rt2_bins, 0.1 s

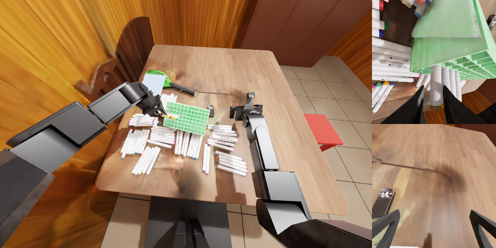R 612 -277 144, 85 -11 -51, -4 -99 15, 99. L 560 139 148, -7 -50 -86, 34 -83 45, 27. Base. Camera 220 23 646, 50 0 -87, 0 -100 0

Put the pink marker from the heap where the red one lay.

0 128 128 128 128 128 128 2 128 128 128 128 128 128 186 128 128 128
